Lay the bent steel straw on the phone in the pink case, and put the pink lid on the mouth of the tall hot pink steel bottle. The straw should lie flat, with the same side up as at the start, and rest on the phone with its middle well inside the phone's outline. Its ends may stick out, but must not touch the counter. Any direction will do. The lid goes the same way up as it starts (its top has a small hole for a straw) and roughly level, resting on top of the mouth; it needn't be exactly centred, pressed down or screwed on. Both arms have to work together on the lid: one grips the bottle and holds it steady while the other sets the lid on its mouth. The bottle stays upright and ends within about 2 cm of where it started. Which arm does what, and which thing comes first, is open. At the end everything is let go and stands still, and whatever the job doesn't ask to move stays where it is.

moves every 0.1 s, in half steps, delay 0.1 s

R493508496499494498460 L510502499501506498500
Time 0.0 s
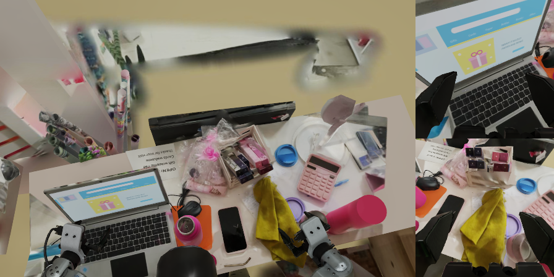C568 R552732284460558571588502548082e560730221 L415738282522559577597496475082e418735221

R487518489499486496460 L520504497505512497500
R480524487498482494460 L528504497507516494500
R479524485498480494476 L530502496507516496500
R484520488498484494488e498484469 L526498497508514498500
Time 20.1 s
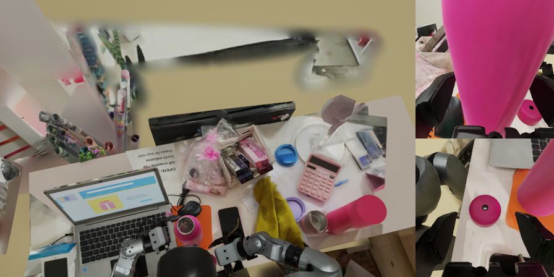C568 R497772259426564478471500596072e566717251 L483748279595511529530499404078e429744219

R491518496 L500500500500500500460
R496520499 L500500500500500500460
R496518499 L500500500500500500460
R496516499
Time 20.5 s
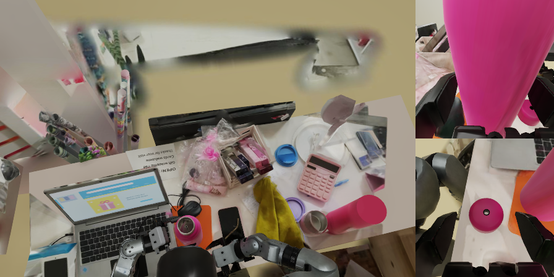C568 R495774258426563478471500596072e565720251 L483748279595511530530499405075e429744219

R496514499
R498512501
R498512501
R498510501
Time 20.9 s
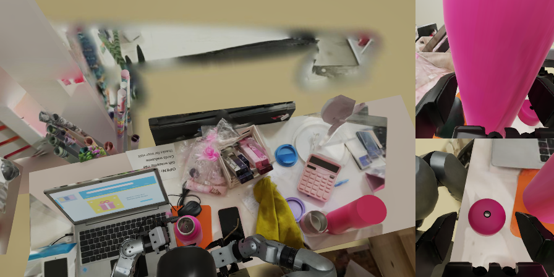C568 R494776258426564478471500596072e564722251 L483748279595511530530499405075e429744219

R498510501
R498510501499502498500
R496510501
R498510501
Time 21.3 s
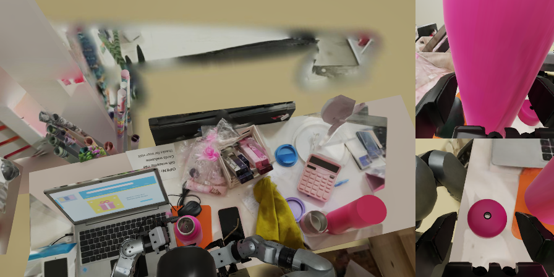C568 R493777257426564478472500596072e564723251 L483748279595511530530499405075e429744219

R498510499
R498510499
R498510499
R498510501
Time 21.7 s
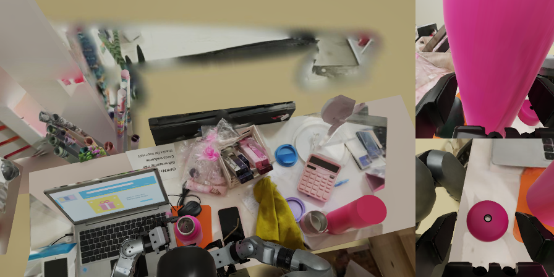C568 R493779257426564478472500596072e563724251 L483748279595511530530499405075e429744219

R498510499
R498508499
R500506500
R502504501
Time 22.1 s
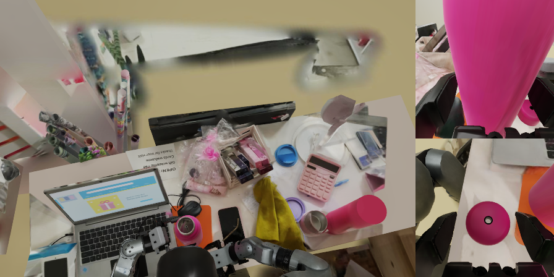C568 R492780257426564478472500596072e562725251 L483748279595511530530499405075e429744219

hold
hold
hold
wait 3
R500500500500500500460
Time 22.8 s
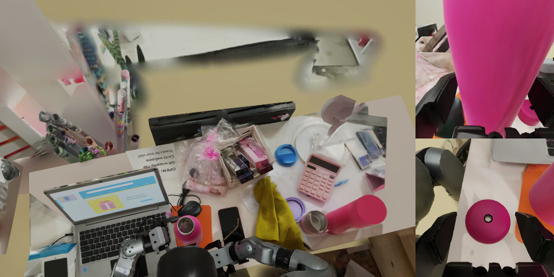C568 R492780257426564478472500596072e562725251 L483748279595511530530499405075e429744219

R500500500500500500460
R500500500500500500460
R500500500500500500460
R500500500500500500460
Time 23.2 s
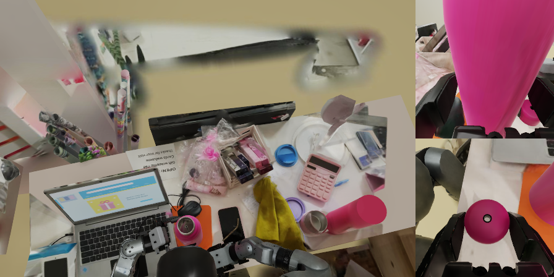C568 R492780257426564478472500596049e562725251 L483748279595511530530499405075e429744219

R500500500500500500460
R501468504
R502436506
R503398526
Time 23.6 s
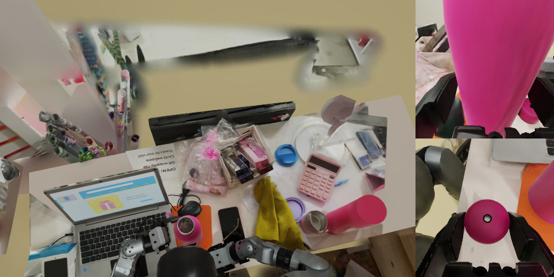C568 R493778257427565479472500596049e563723251 L483748279595511530530499405075e429744219

R505380542
R511374557
R511374557495500505490
R505372557495502505490e503446512
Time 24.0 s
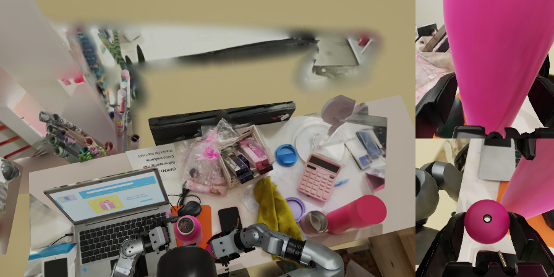C568 R496759265428566479472499596049e566711254 L483748279595511530530499405075e429744219

R502370555497502505490e498456515
R495366553
R491364552
R483366546
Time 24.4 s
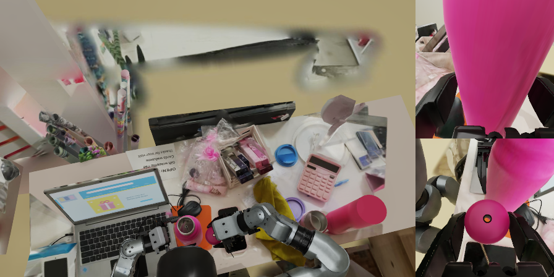C568 R496737274427565478470499595049e566702258 L483748279595511530530499405075e429744219

R478370541494506502490
R465388524492506502490
R455408510492506502490
R469450502492506500490
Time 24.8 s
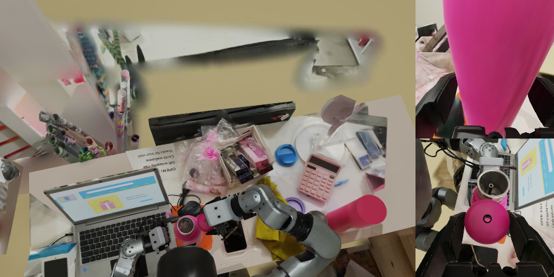C568 R490716279427565477469498595049e560696267 L483748279595511530530499405075e429744219

R489478505494506500490
R500492508496506501490
R498490507
R497488505
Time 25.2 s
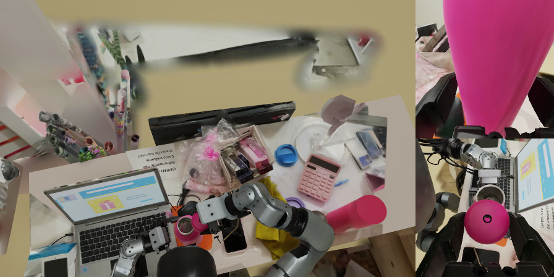C568 R488713279428565476470501595049e556694270 L483748279595511530530499405075e429744219

R497488505
R499490502
R499492502
R499496502
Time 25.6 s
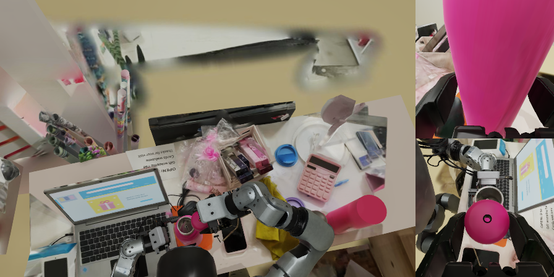C568 R487712280427565477471501596049e556694270 L483748279595511530530499405075e429744219

hold
hold
hold
R489500497
R476500496
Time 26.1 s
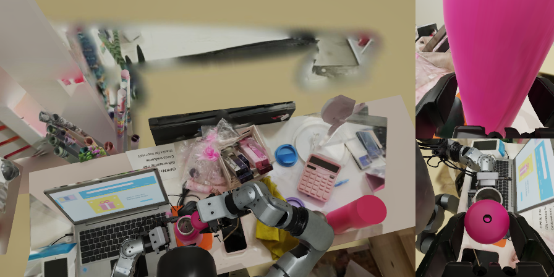C568 R487711280427564477471501596049e556694271 L483748279595511530530499405075e429744219

R473500493
R473506493
R476508494
R478508493
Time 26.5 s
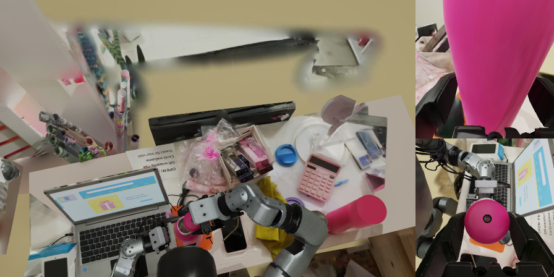C568 R482711279426564478471500596049e553694274 L483748279595511530530499405075e429744219

R482510496
R484512496
R491516498
R495518497
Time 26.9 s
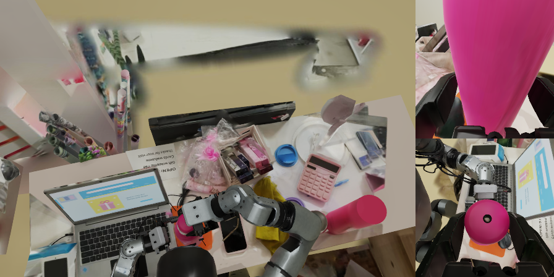C568 R479712278426564478471500596049e550694276 L483748279595511530530499405075e429744219

R499520498
R499520498
R499520498
R500518500
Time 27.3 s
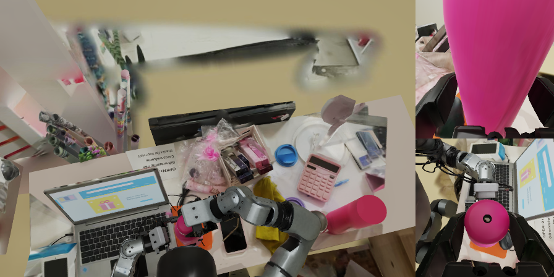C568 R478715278427564477471501596049e550696276 L483748279595511530530499405075e429744219

R500514500
R501514502
R500514500
R501514502
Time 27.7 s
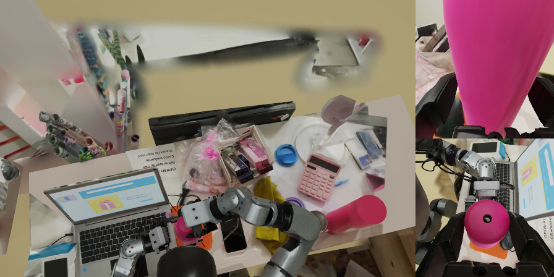C568 R478716278427564477471501596049e551697276 L483748279595511530530499405075e429744219

R502514499
R502514499
R500514500
R501510502
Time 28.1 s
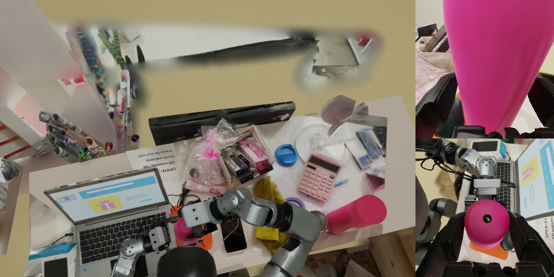C568 R478718277427564477471501596049e551698276 L483748279595511530530499405075e429744219

R501512502
R502512499
R502514499
R500514500
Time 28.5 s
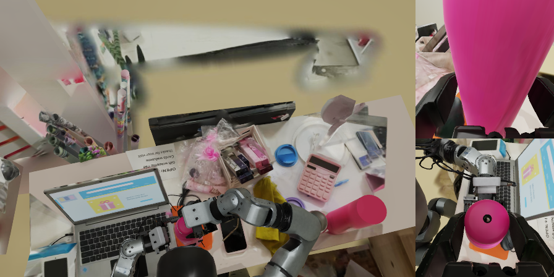C568 R478719278426564477471501596049e551699276 L483748279595511530530499405075e429744219

R501514502
R501512502
R502508499
R502506499
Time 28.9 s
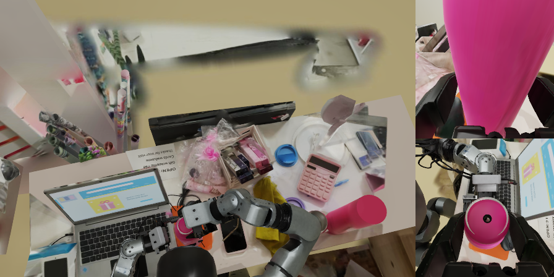C568 R478721278426564477471501596049e551699275 L483748279595511530530499405075e429744219

R502506499
R502506499
R502506499
R502506499
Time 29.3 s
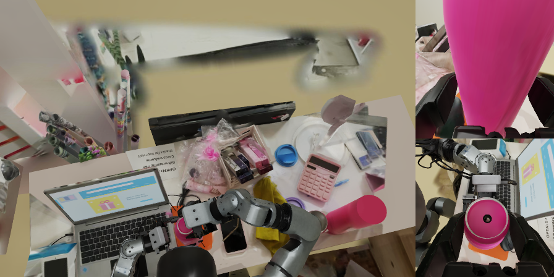C568 R478721278426563477471501596049e551700275 L483748279595511530530499405075e429744219

R502504501
R501504502
R502504501
R502504501
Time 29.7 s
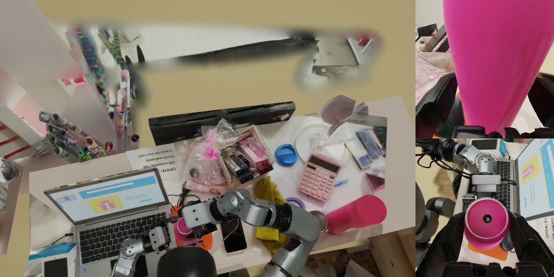C568 R478721278426563477471500596049e551700275 L483748279595511530530499405075e429744219

R502504499499502498522
R502504501499502498522
R500502500500500500519
R496492499
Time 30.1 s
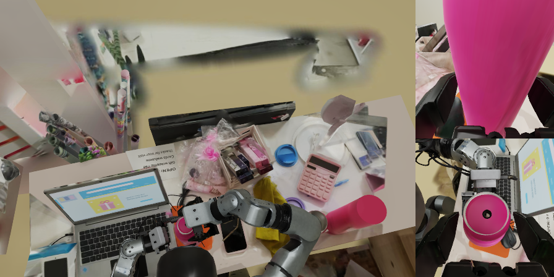C568 R479722278427565478472502596068e552700275 L483748279595511530530499405075e429744219

R496492499
R498494499
R498496499
R516478504
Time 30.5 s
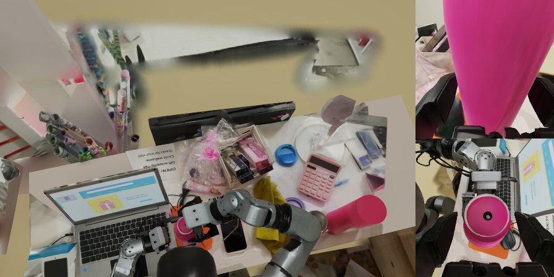C568 R479722278427564478471501596070e552699275 L483748279595511530530499405075e429744219

R531460508
R548442516
R553436519
R537456515
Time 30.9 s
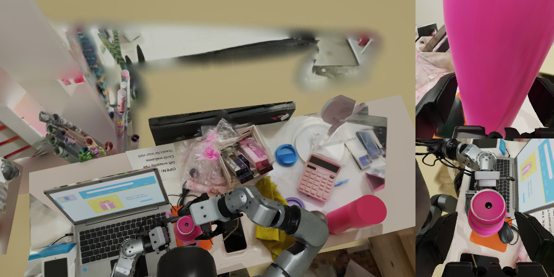C568 R485715279427565477471501596070e555696272 L483748279595511530530499405075e429744219

R517478508
R502494501
R501498504
R501498504
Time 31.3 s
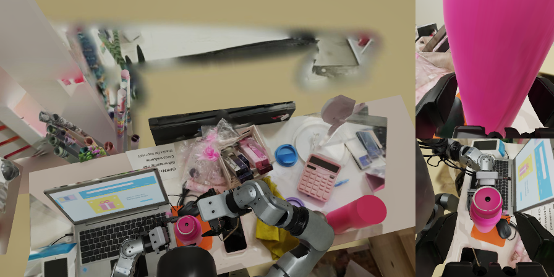C568 R488711280427564477470501595070e556694270 L483748279595511530530499405075e429744219

R501498504
hold
hold
L500500500500500500514
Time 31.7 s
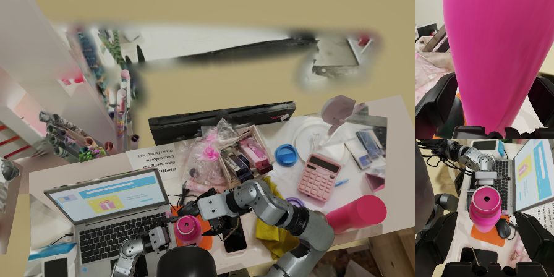C568 R488711281427564477471501596070e556694270 L483748279595511530530499405075e429744219

L500500500500500500508
L500500500500500500507
hold
hold
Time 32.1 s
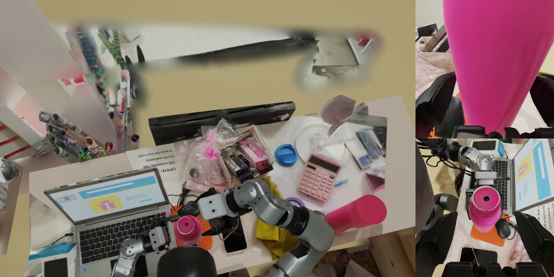C568 R488711281427564477471500596070e556694270 L483748279595511530530499405081e429744219

hold
L482488494
L466478490
L446462483
L435454482
L433450480
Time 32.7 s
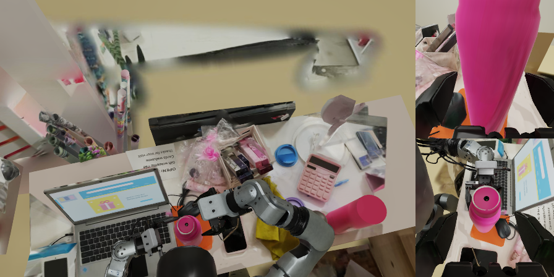C568 R488711281427564477471500596070e556694270 L477745277595511529530499404081e426741217

L433450482
L456466489
L479482497
L492494500
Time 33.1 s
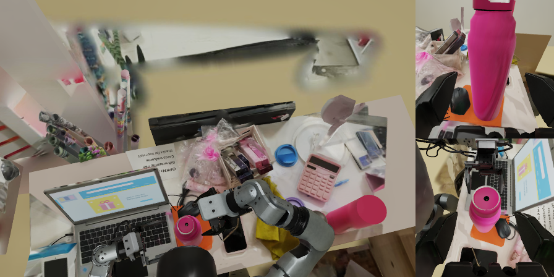C568 R488711281427564477471500596070e556694270 L468738274595510529530499405081e422737213

L496500499
L496500501
hold
hold
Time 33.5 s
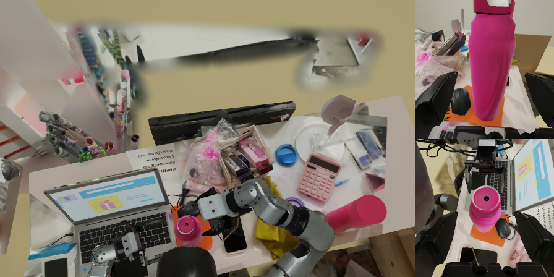C568 R488711281427564477471500596070e556694270 L467737274595510530530499405081e422737213

hold
hold
hold
hold
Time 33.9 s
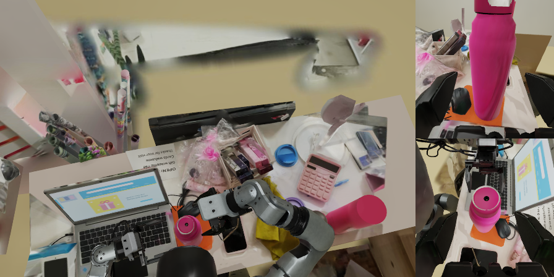C568 R488711281427564477471500596070e556694270 L467737274595510530530499405081e422736213

hold
hold
hold
hold
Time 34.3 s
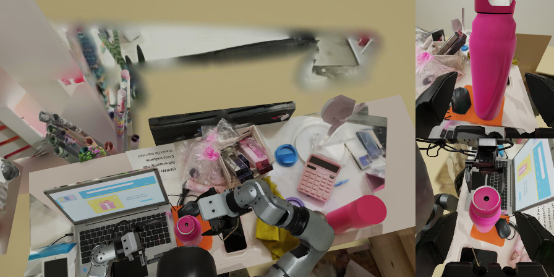C568 R488711281427564477471500596070e556694270 L467737274595510530530499405081e422736213

hold
hold
hold
hold
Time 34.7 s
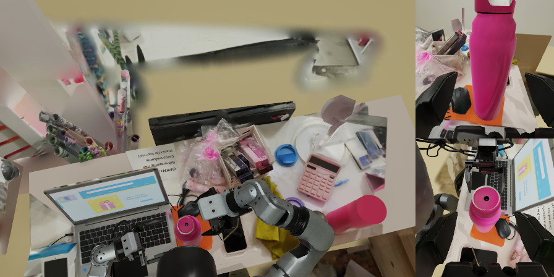C568 R488711281427564477471500596070e556694270 L467737274595510530530499405081e422736213

done
